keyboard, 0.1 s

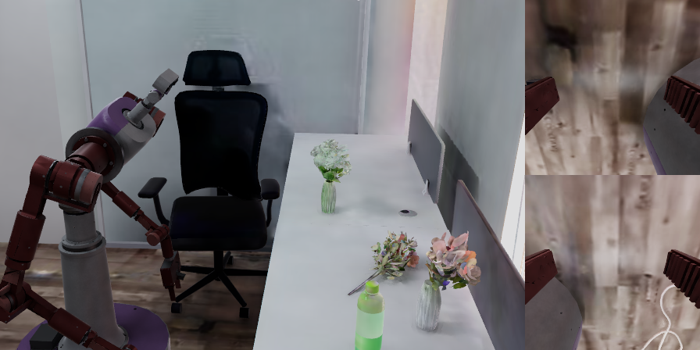R -352 1371 1437, 12 99 -1, -9 0 -100, 92. L -378 1359 2243, 12 99 -1, -7 0 -100, 92. Base. Camera 902, 0 34 94, 100 0 0

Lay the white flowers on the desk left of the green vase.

L> d2 r1 k1
